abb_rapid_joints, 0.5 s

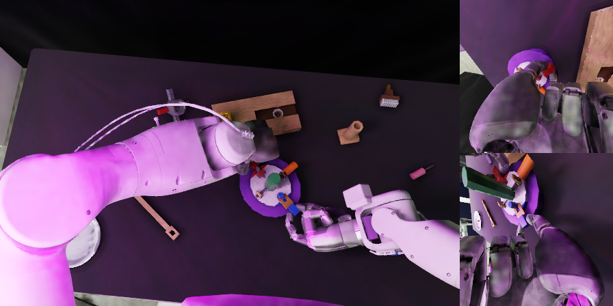R joints 85 -54 -30 97 129 -47 -24, 355 -82 65, 55 66 -51, 73 -67 -8, 13, tips -43 -84 195, -41 -106 196, -24 -78 97, -4 -79 90, 16 -86 80. L joints 106 -18 -44 83 -88 5 3, 451 21 68, -8 14 -99, 72 -68 -16, 13, tips -40 89 191, -41 111 192, -24 82 99, -5 83 92, 16 87 82. Camera 238 50 953, 26 3 -97, 11 -99 0
T_ROB_R: MoveAbsJ [85.2,-53.8,-29.5,97.0,129.0,-46.8,-23.6], vmax, fine, tool0;
T_ROB_R: g_MoveTo 13.3;
T_ROB_R: Set_thumb [-42.7,-84.4,195.4];
T_ROB_R: Set_index [-40.9,-106.0,196.1];
T_ROB_R: Set_middle [-24.5,-78.1,96.7];
T_ROB_R: Set_ring [-3.5,-79.3,90.3];
T_ROB_R: Set_little [15.7,-86.0,80.0];
T_ROB_L: MoveAbsJ [106.1,-17.9,-44.3,82.6,-87.6,5.2,2.7], vmax, fine, tool0;
T_ROB_L: g_MoveTo 13.2;
T_ROB_L: Set_thumb [-40.2,88.9,190.9];
T_ROB_L: Set_index [-40.6,111.0,192.0];
T_ROB_L: Set_middle [-24.3,81.6,99.0];
T_ROB_L: Set_ring [-4.6,82.8,92.3];
T_ROB_L: Set_little [15.7,87.2,81.8];

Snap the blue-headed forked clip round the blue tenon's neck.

T_ROB_R: MoveAbsJ [84.8,-53.1,-29.2,96.3,128.6,-46.3,-24.3], vmax, fine, tool0;
T_ROB_R: g_MoveTo 0.0;
T_ROB_R: Set_thumb [-42.7,-84.3,195.4];
T_ROB_L: MoveAbsJ [106.1,-17.9,-44.3,82.5,-87.6,5.2,2.7], vmax, fine, tool0;
T_ROB_L: g_MoveTo 0.0;
T_ROB_L: Set_thumb [-40.3,88.5,191.1];
T_ROB_L: Set_index [-40.6,110.9,192.0];
T_ROB_L: Set_middle [-24.4,81.7,98.9];
T_ROB_L: Set_ring [-4.7,82.8,92.3];
